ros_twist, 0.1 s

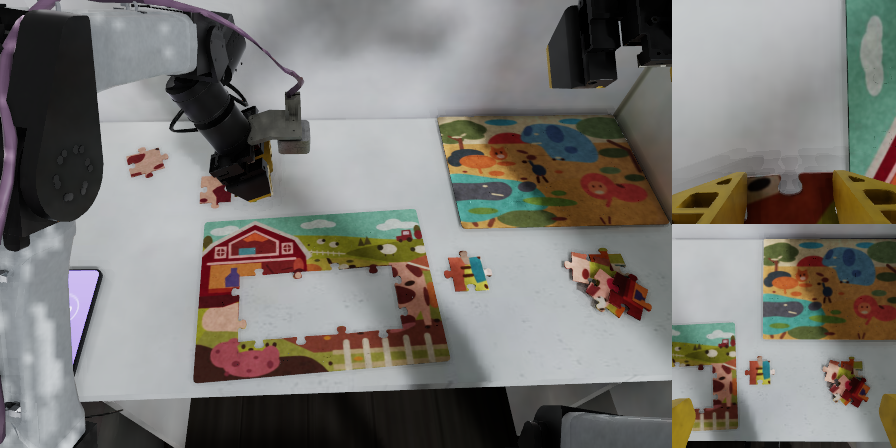R 277 -270 321, 49 0 -87, 2 -100 1, 94. L 403 63 39, -5 -39 -92, -100 -4 7, 43. Camera -37 -8 571, 56 -4 -83, -5 -100 2

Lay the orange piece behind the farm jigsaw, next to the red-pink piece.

right_twist: {linear: {x: 0.000, y: 0.000, z: 0.000}, angular: {x: 0.00, y: 0.00, z: 0.00}}
right_gripper: {position: 0.094}
left_twist: {linear: {x: -0.001, y: 0.005, z: -0.045}, angular: {x: 0.00, y: 0.02, z: -0.04}}
left_gripper: {position: 0.039}
